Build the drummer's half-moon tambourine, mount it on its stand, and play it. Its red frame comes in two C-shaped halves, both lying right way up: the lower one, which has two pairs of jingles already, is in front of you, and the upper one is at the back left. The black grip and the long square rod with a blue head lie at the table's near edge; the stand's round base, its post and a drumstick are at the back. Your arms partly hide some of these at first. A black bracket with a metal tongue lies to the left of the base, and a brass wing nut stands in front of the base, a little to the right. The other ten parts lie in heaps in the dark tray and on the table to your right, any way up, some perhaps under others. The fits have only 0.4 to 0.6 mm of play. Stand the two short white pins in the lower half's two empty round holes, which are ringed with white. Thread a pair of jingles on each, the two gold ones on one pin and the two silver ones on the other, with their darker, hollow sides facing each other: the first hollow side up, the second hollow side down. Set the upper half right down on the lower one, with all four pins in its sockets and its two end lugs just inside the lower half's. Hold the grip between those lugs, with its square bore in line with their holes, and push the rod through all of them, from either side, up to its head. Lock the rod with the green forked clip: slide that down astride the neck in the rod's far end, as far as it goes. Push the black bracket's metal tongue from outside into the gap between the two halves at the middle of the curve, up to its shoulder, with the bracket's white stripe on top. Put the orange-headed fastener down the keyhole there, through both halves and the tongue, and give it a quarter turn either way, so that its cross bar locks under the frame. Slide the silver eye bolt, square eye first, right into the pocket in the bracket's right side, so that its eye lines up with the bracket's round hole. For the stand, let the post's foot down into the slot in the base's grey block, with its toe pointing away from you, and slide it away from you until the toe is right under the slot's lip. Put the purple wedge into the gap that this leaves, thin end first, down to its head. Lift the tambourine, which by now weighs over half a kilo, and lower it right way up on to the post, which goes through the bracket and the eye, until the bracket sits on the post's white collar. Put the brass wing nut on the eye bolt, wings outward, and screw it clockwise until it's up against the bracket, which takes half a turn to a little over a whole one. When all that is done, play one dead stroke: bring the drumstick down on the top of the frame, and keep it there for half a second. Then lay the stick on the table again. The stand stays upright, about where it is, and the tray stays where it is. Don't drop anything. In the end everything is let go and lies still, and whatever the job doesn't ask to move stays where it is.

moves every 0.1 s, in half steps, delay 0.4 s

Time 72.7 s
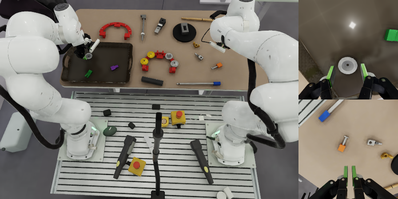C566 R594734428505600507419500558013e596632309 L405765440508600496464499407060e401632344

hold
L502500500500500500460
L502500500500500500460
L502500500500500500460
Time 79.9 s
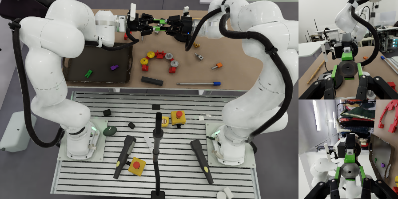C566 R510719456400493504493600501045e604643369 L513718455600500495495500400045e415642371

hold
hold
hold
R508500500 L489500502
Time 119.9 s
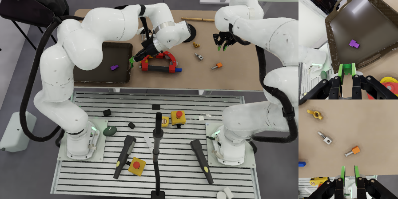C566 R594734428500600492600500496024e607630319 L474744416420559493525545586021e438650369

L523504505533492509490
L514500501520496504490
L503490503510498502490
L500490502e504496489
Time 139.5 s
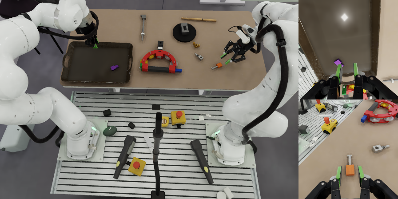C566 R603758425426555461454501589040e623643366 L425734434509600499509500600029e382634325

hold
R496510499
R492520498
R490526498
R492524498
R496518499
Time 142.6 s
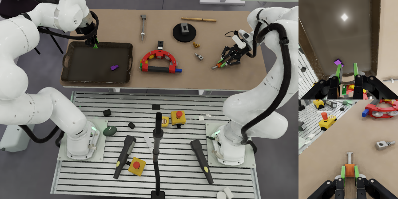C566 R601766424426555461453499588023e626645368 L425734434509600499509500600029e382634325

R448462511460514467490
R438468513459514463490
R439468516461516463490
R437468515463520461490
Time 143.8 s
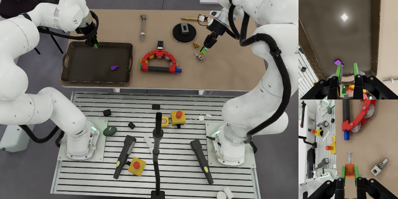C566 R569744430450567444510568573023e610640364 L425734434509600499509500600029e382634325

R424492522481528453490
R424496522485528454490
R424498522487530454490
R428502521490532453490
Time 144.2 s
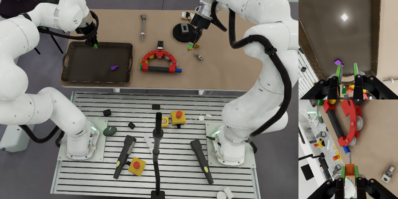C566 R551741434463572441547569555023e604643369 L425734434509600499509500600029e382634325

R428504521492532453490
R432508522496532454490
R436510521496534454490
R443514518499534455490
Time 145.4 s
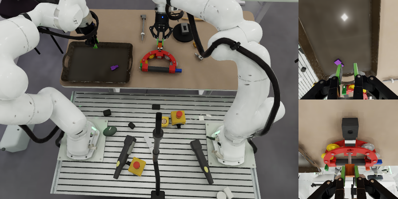C566 R512745444494584445600502492023e579663384 L425734434509600499509500600029e382634325

hold
hold
hold
hold
R500502500
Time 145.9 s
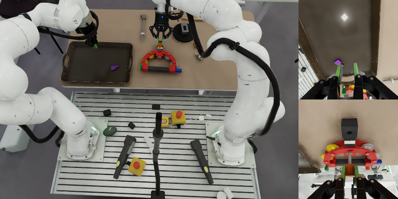C566 R512745444495584445600501492023e579663384 L425734434509600499509500600029e382634325

R500506500502500500490
R500508500
R500510498
R502508498
R502506500
R500506500
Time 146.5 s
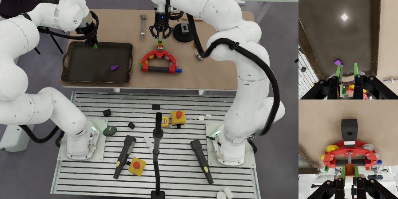C566 R512746444495584446600501492023e579663384 L425734434509600499509500600029e382634325

R500506500
R500510500
R500510500
R500514500
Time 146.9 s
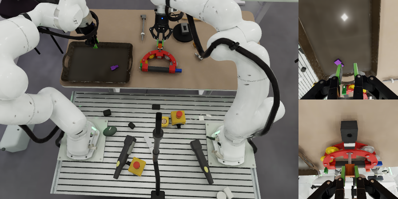C566 R513747444495584446600501492023e579663384 L425734434509600499509500600029e382634325

R500514500
R500518500
R500520502
R500518500
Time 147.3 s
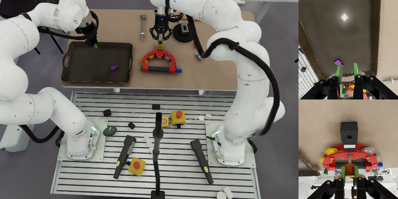C566 R513749444495584446600501492023e579663384 L425734434509600499509500600029e382634325

R500516500
R500514500
R500514500
R500514500
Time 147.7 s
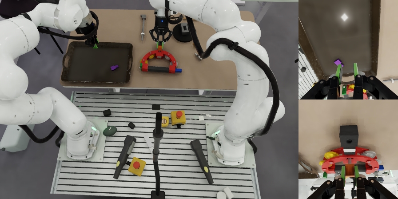C566 R513752444495584446600501492023e579664384 L425734434509600499509500600029e382634325

R500514500
R500510502
R500506502
R500504500
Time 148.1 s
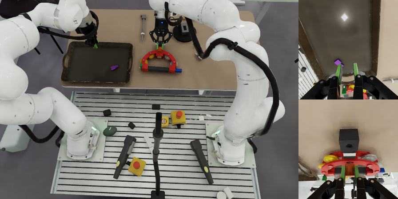C566 R513755444495584446600501492023e578664385 L425734434509600499509500600029e382634325

R500504500
R500504500
R500504500
R500504500
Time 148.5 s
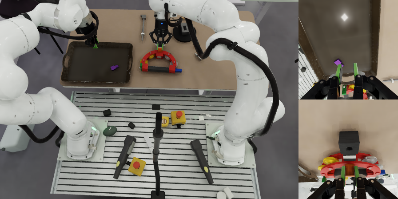C566 R513756444495584446600501492023e578665385 L425734434509600499509500600029e382634325

R500504500
R500504500
R500504500
R500504500
R500504500
R500504500
R500504500
R500504500
R500504500502492500490
R500504500502482500490
R498502502502466498490
R498502502500452498490
R498502502500446498490
R498502502500448498490
R498502502498448500490
R498502502498446500490
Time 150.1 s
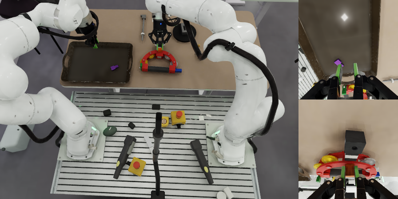C566 R513756444505585447599502512023e575667385 L425734434509600499509500600029e382634325

R498502502500448500490
R498502502500448500490
R498502502500448500490
R498502500500448500490
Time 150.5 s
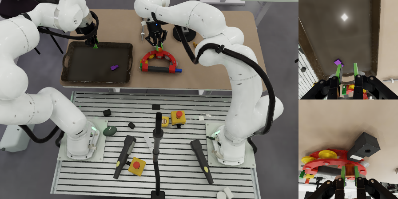C566 R512756444526585454586501550023e568674386 L425734434509600499509500600029e382634325

R498502500502448500490
R498502500502448500490
R500502500502448500490
R500502500500448502490
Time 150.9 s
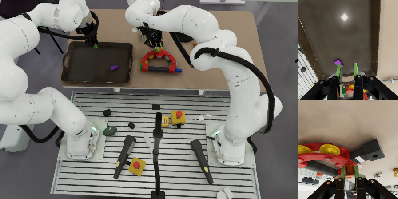C566 R512756444542584467559501580023e563675383 L425734434509600499509500600029e382634325

R500502500500462502490
R500502498502476500490
R500502500500490500490
hold
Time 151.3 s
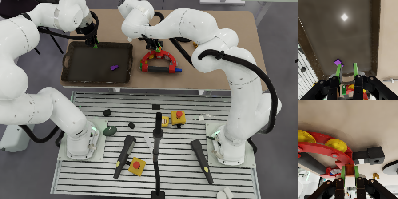C566 R512756444552584484528501596023e562669378 L425734434509600499509500600029e382634325

hold
hold
hold
R502502500500502502514
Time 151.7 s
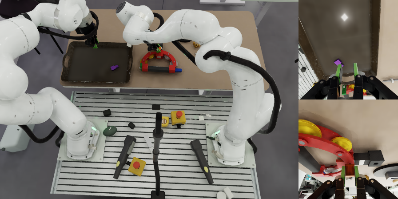C566 R512756444554584496507501600023e564664374 L425734434509600499509500600029e382634325

R502502500500502500508
R500502500500500500508
hold
R498490500
R504494499
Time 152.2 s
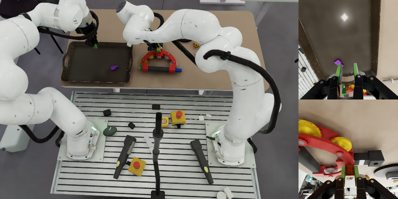C566 R512756444553585495508501600023e564664375 L425734434509600499509500600029e382634325

hold
hold
hold
hold
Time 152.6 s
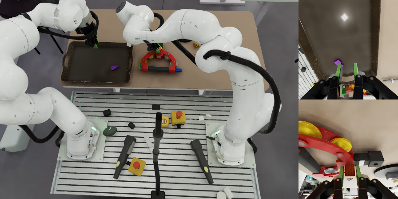C566 R512756444553585495508501600030e564664375 L425734434509600499509500600029e382634325

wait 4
R498488502
R494476501
R506456499502506502492
R521446498501510504492
R561452501502520511494
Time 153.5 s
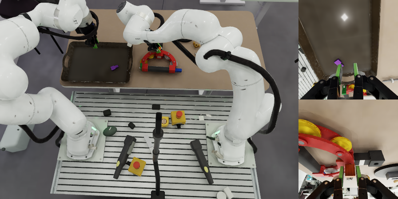C566 R512756444553585495508501600030e564663375 L425734434509600499509500600029e382634325

R590464501505530513500
R606488502507534516500
R602500500507532516500
R597516496507532514500
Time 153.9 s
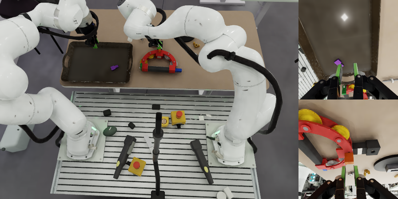C566 R513748444551586494511500599022e566660373 L425734434509600499509500600029e382634325

R598524499507532514500
R595534498509534516500
R592542499509536516500
R584552498509538516500
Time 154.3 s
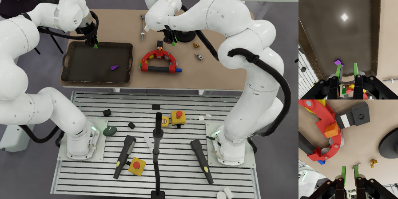C566 R533743445540591487535498594022e581647367 L425734434509600499509500600029e382634325

R576556500509538514500
R551544499508526510500
R533528499505516507500
R506508499501508504500
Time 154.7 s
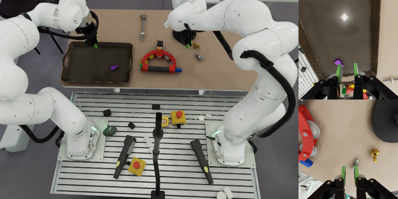C566 R557751445524596483562498579022e592639359 L425734434509600499509500600029e382634325

hold
hold
hold
hold
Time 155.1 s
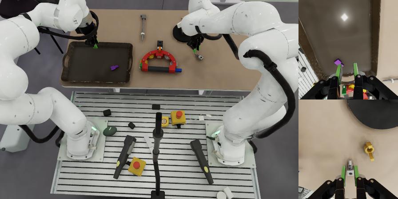C566 R567759444514598484575500567022e596637356 L425734434509600499509500600029e382634325

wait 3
R500512500
R500522498
R502528498
R502524500
R504516501
R502516500502498500500
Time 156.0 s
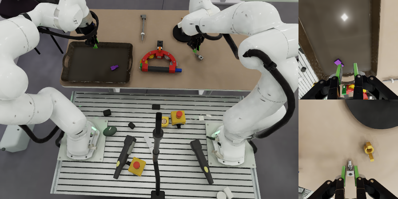C566 R567760444514598484575500566022e596637357 L425734434509600499509500600029e382634325

R502512500
R502512500
R504514501
R504514501
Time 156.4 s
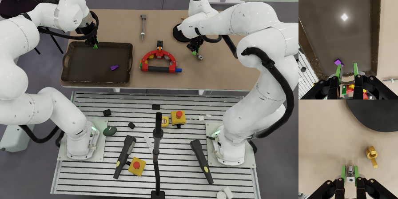C566 R567765444514598484575501566022e596638359 L425734434509600499509500600029e382634325

R504508501
hold
R502500502500500498478
R502500502500500498478
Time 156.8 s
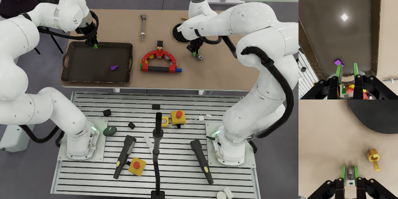C566 R567767444513598484574501567022e596639360 L425734434509600499509500600029e382634325

R500500500500500500481
R500500500500500500491
R500500500500500500493
R500500500500500500493
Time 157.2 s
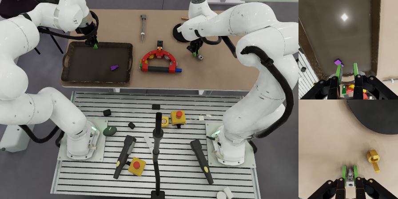C566 R567768444514598484574500567014e596639360 L425734434509600499509500600029e382634325

R500500500500500500493
hold
R500486500
R500472500
R496456501502512500493
R489454502504524501493
R483470504506540499493
